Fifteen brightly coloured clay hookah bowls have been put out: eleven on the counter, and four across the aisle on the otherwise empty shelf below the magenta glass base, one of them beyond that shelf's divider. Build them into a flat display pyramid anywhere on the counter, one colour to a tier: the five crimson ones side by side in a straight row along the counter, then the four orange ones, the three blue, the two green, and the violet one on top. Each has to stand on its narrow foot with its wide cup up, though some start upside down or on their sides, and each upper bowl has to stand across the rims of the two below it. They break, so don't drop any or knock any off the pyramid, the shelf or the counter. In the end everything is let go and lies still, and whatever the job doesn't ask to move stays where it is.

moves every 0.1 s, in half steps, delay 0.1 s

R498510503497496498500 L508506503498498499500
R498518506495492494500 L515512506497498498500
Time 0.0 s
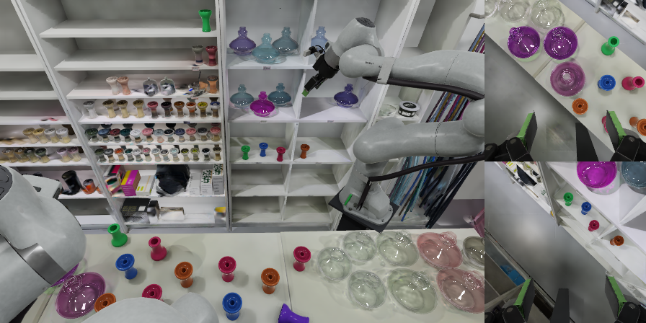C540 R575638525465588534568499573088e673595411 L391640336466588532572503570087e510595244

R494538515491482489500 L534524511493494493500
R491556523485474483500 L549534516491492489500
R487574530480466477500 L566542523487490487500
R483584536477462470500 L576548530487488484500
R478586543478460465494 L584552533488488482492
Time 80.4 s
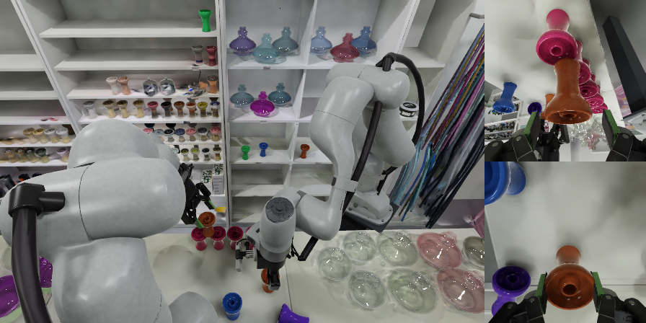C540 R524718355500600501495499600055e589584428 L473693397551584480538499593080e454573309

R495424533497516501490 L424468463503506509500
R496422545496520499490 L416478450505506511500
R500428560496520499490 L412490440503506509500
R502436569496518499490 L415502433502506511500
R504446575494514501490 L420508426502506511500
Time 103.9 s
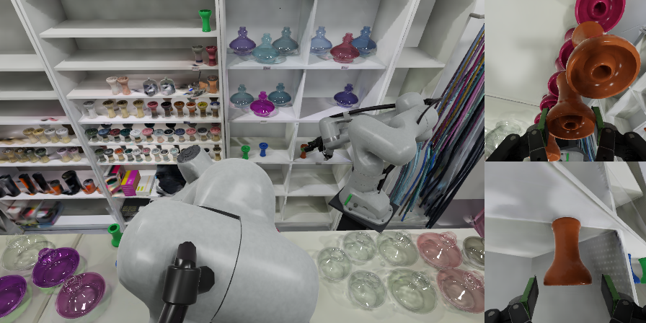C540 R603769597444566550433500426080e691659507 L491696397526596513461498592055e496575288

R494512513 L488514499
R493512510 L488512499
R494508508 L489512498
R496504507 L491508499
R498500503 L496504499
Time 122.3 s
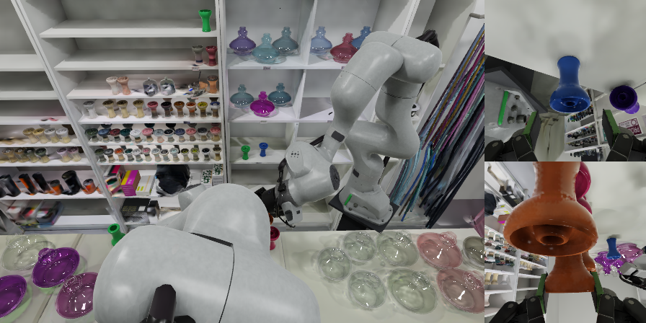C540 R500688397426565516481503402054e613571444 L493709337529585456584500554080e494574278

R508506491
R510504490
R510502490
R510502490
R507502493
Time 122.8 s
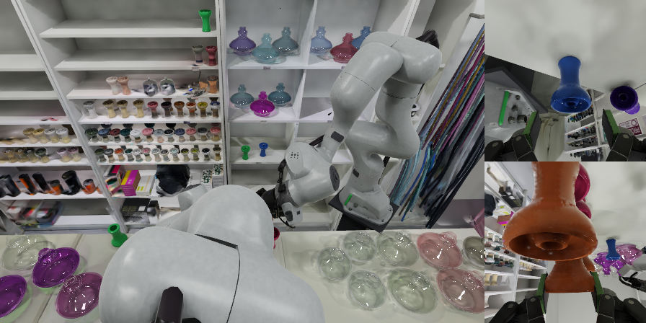C540 R500689397426566516481502402054e612571443 L493709337529585456584500554080e495575278

R507502497
R506500499
R504500501
R506500502
R506500502
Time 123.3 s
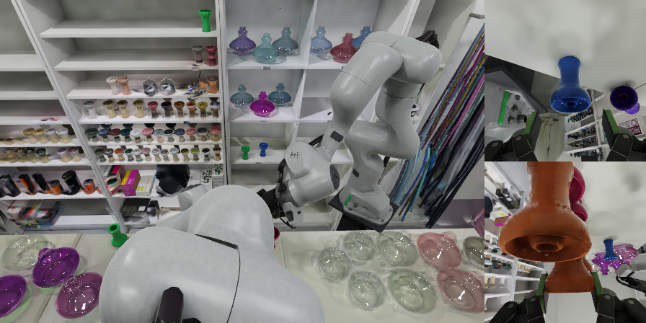C540 R500689396426566514482501402054e612571443 L493709337529585456584500554080e495575278

R504506501 L502508497
R503512502499500497490 L504514493
R502516501 L509526487
R501518503 L510536482
R499518502499502497490 L507540483
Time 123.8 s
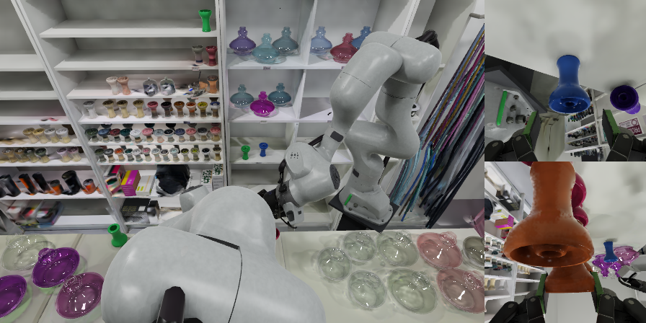C540 R501691397427567513482500402054e612571443 L494711336528585456584500554080e496575278

R497518501 L506540485
R496516499 L508534488
R494514498 L511532491
R494514498 L514530490
R492514497 L514526493e474488535
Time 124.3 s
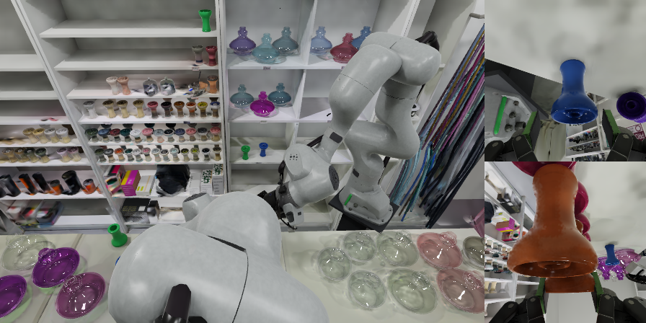C540 R502693397428568514482500402054e611571442 L494715334526586457584502554080e496575278

R492514497 L514522493e475488534
R491514496 L512518496
R491512496 L510514500
R491510496 L512512501
R489506495 L512512501
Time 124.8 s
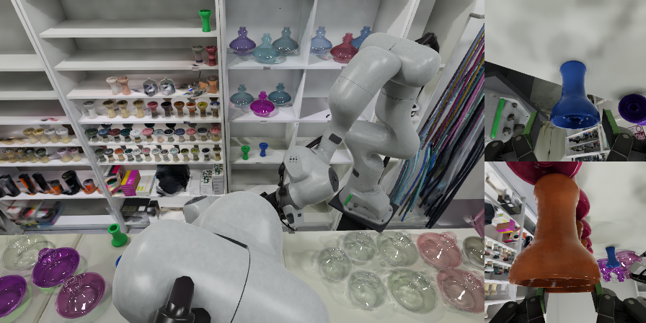C540 R502695397428568514481500402054e611571441 L494717333526586456584502554080e497575279

R489502495 L512512501
R489500495 L511510498
R487500494 L511508495
R489500495 L509504494
R491502496 L505502496
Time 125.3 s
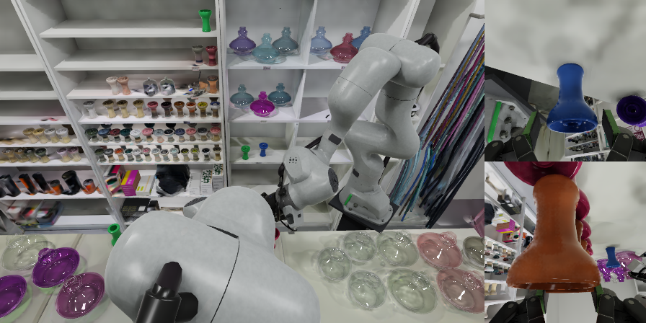C540 R502695397428568514481500402054e610572440 L496718333528586457584500554080e494574282

R494502498
hold
L496496502
L495496504
L495496504
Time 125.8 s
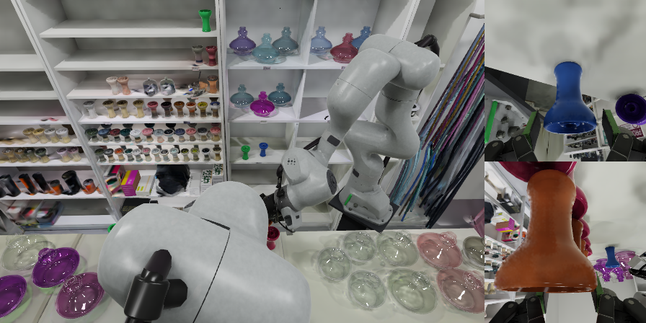C540 R501696396428568514481501402054e610572439 L497719333530585456584499555080e492573283

L496496502
L496496502
L496496502
L496496502
L494498501
L496498499
L496498499
L496498499
L496498499
hold
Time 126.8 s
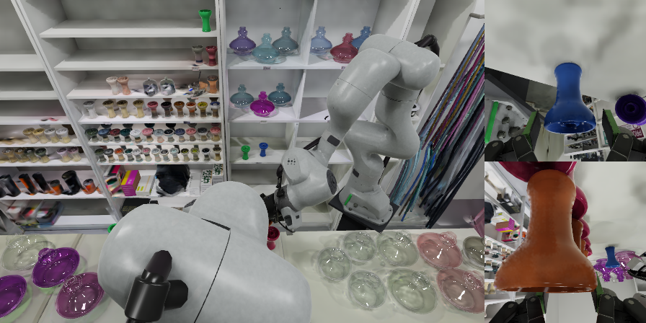C540 R501696396428568514481501402054e610572439 L496718333529585456584499554080e492573283

hold
L501498496
L502500497
hold
hold
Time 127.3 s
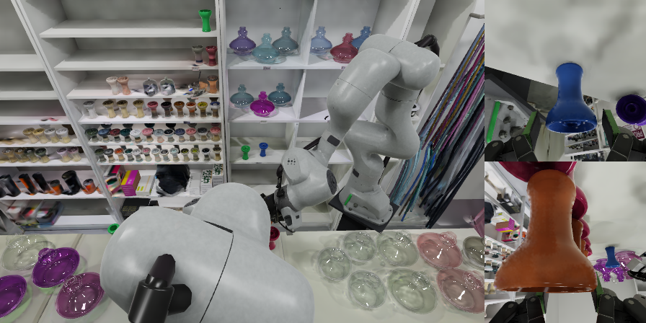C540 R501696396428568514481501402054e610572439 L496718333529585456584500554080e493574283

hold
R502498501500500500526 L501500498500500500460
R502498501500500500526 L501500498500500500460
R504498501500500500526 L501500498500500500460
R504498501500500500520 L500500500500500500460
R510494500500500500508 L500500500500500500460
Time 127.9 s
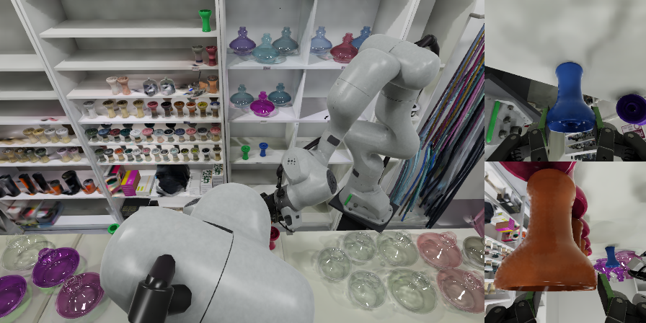C540 R500696396428568514481500402076e610572439 L496718333529585456584500554054e493574282

R517488500 L500498500500500500460
R527480496 L500486500500500500460e521510476
R535470495 L500472500
R552458502503512499500 L489452498498492499490
R566450509504524501500 L477436499497484498490
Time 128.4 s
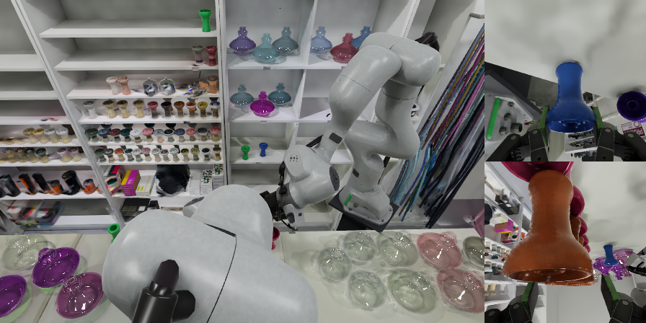C540 R503693396428568513481498402080e612571443 L496716332529584455584500554054e494574281

R574454531506532499500 L461426500493476493490
R577462550504536498500 L448424501490472490490
R568480575505534496500 L443428517486474488490
R558492590503532495500 L443432531484478484490
R546504596503530495500 L449436554482484483490
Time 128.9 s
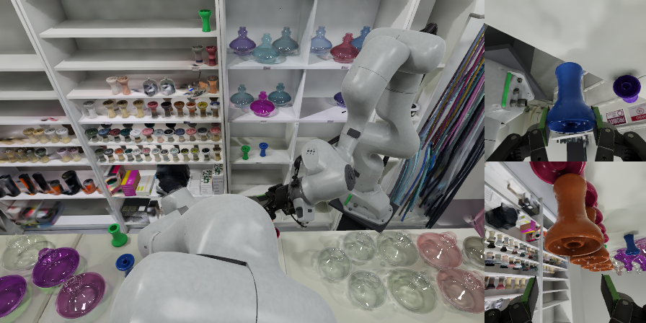C540 R513686405431567528461498408080e619569454 L488702331539579454575501566054e497576276

R539510599502530494500 L456438569482490480490
R531516601501528496500 L465444583481494475490
R526520600501526496500 L471450589480496472490
R524522601501526496500 L475454594480498469490
R520520598501524498500 L477456598481498470490
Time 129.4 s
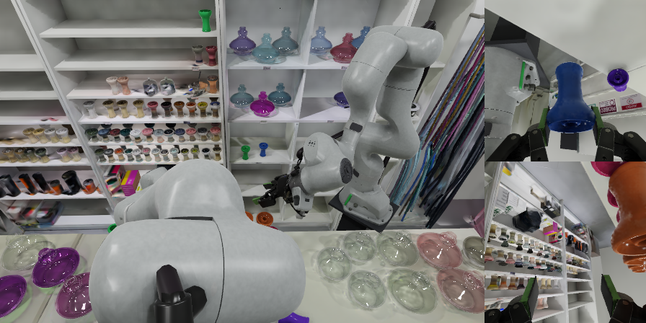C540 R518689422438568538447499415080e622569462 L478691342544573448573504568054e487572288

R517520599501524498500e519500518 L482456601483498472490
R516518598502522501500e520500513 L485456604488498475490
R513518598503520502500 L491456605492496480490
R514518594503520502500 L493456606495496482490
R514520589502520501500 L499456605501494488490
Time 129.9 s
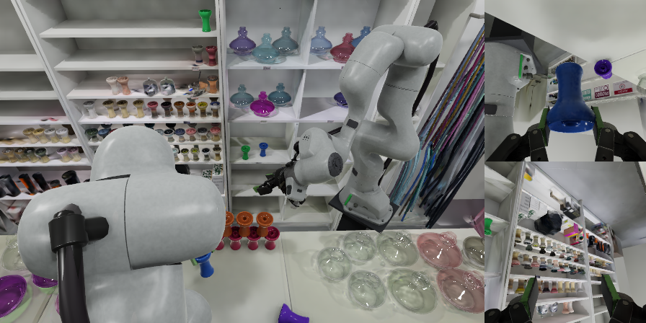C540 R520693439444569546437500423080e624569465 L474684356550566444573503569054e468570300

R511522590501520503500 L501456605503492492490
R510522592501520503500 L507456604507490497490
R512524593502520501500 L512458600512488501490
R512526593500520500500 L516460593514488505490
R513528591500520500500 L521464589515486506490
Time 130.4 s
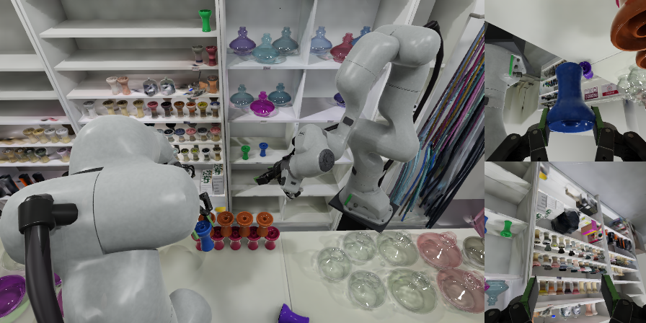C540 R523698458451568554426500433080e625569467 L475675373550570450569503573054e460571304

R510532592502522501500 L525470585515484506490
R510534592502522501500 L527474581517482507490
R509538590503522499500 L527478574518482505490
R508542592503522499500 L526480568518484505490
R508546595506524499500 L523480559517484504490
